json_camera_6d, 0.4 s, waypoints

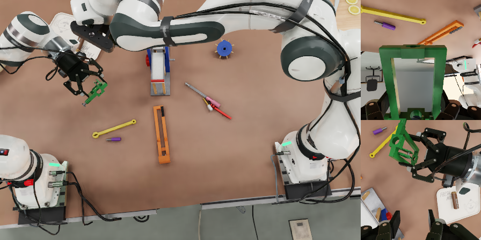R -244 -262 877, -26 20 94, -87 -47 -14, 48. L -305 -109 978, 70 70 14, 68 -71 14, 76. Camera 1088, -1 -33 -94
{"right": {"position": [-0.244, -0.262, 0.877], "rotation": [-0.415, 0.859, -0.301, -0.870, -0.471, -0.143], "gripper": 0.048}, "left": {"position": [-0.305, -0.109, 0.978], "rotation": [-0.200, 0.003, 0.980, 0.685, -0.715, 0.142], "gripper": 0.076}}

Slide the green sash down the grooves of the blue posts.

{"right": {"position": [-0.244, -0.261, 0.877], "rotation": [-0.415, 0.859, -0.301, -0.871, -0.471, -0.144], "gripper": 0.047}, "left": {"position": [-0.273, -0.187, 0.962], "rotation": [-0.104, 0.198, 0.975, 0.518, -0.826, 0.223], "gripper": 0.036}}
